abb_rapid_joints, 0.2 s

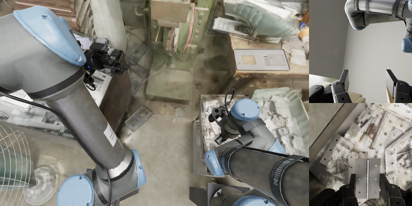R joints -62 -97 -156 -23 89 -17, 279 -259 -50, -7 -7 -100, 70 -71 0, 37. L joints -58 -122 -94 -172 54 -74, 415 169 317, -29 -88 38, -12 -36 -93, 57. Camera 72 -2 761, 41 10 -91, 11 -99 -6
T_ROB_R: MoveAbsJ [-61.9,-96.7,-155.6,-23.1,88.6,-17.2], vmax, fine, tool0;
T_ROB_R: g_MoveTo 37.3;
T_ROB_L: MoveAbsJ [-57.5,-122.0,-93.9,-172.0,54.3,-73.7], vmax, fine, tool0;
T_ROB_L: g_MoveTo 56.6;

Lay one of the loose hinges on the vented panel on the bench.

T_ROB_R: MoveAbsJ [-67.4,-87.2,-148.5,-38.7,88.3,-25.4], vmax, fine, tool0;
T_ROB_R: g_MoveTo 0.4;
T_ROB_L: g_MoveTo 56.4;
